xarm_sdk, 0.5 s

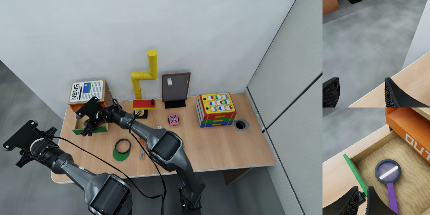R 306 278 182, 23 65 -72, 84 -51 -19, 12. L 195 454 250, 42 64 -64, 84 -55 1, 53. Camera -118 -34 916, 55 -2 -83, -7 -100 -2
right.set_servo_cartesian([306.0, 277.6, 182.2, -165.6, -41.7, 49.3])
right.set_gripper_position(105)
left.set_servo_cartesian([195.3, 453.6, 249.8, 179.4, -49.9, 57.4])
left.set_gripper_position(451)

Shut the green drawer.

right.set_servo_cartesian([247.9, 292.1, 148.8, -178.5, -48.7, 46.8])
right.set_gripper_position(0)
left.set_servo_cartesian([195.4, 453.6, 250.0, 179.3, -50.0, 57.4])
left.set_gripper_position(454)
